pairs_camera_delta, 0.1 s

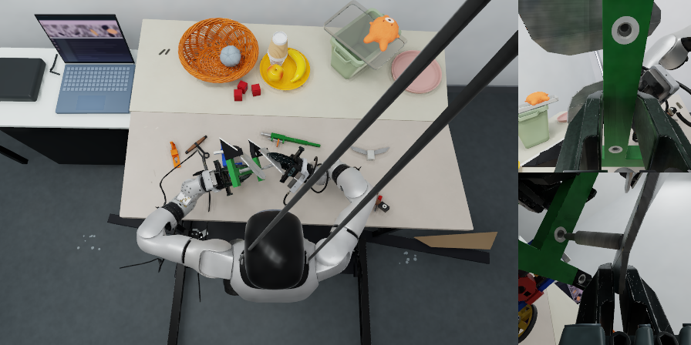R 31 -45 912, -89 -34 -30, 45 -65 -61, 4. L -34 -5 873, 92 -28 -28, 28 96 -5, 20. Camera 1046, 1 -31 -95

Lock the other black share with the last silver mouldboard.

R: position x=-1 y=-2 z=-2 rotation rx=+0.2 ry=-0.7 rz=+0.4 grip=-4 | L: position x=+0 y=+0 z=+0 grip=-20
